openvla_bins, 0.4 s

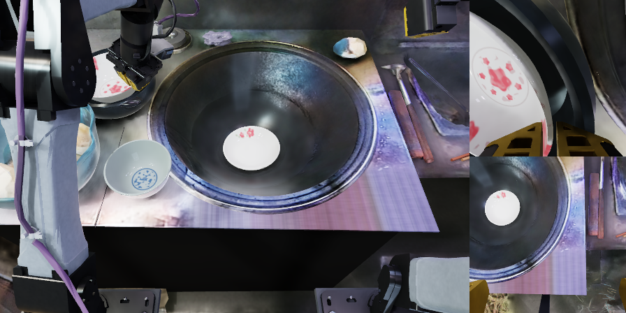R 271 -155 368, 0 10 100, 100 0 0, 93. L -227 -167 690, -31 44 84, 81 59 -2, 5. Camera 544, -1 -57 -82

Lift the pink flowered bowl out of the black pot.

128 128 128 128 128 128 255 115 99 101 132 139 142 0
